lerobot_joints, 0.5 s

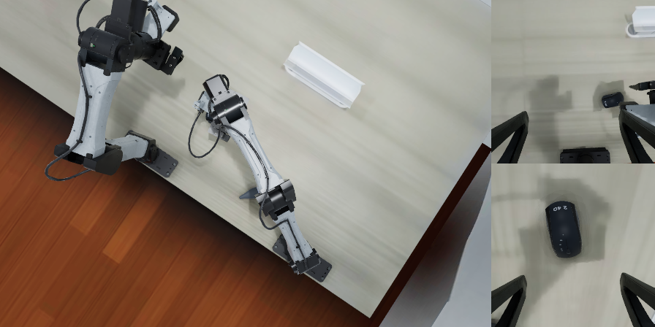R joints 62 145 146 -82 0 -35, 244 147 103, 6 13 -99, 99 12 8, 98. L joints 13 78 99 -85 7 12, 274 352 317, 45 -2 -89, -2 -100 1, 98. Camera 105 -10 1157, 4 3 -100, 56 -83 0
{"right_j1.pos": 61.7, "right_j2.pos": 145.5, "right_j3.pos": 146.0, "right_j4.pos": -82.1, "right_j5.pos": -0.2, "right_j6.pos": -35.0, "right_grip.pos": 100, "left_j1.pos": 12.9, "left_j2.pos": 77.7, "left_j3.pos": 98.6, "left_j4.pos": -85.0, "left_j5.pos": 7.0, "left_j6.pos": 12.4, "left_grip.pos": 100}

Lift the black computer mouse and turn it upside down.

{"right_j1.pos": 61.7, "right_j2.pos": 147.6, "right_j3.pos": 147.9, "right_j4.pos": -83.7, "right_j5.pos": 0.0, "right_j6.pos": -35.0, "right_grip.pos": 100, "left_j1.pos": 12.9, "left_j2.pos": 77.7, "left_j3.pos": 98.6, "left_j4.pos": -85.0, "left_j5.pos": 7.0, "left_j6.pos": 12.4, "left_grip.pos": 100}
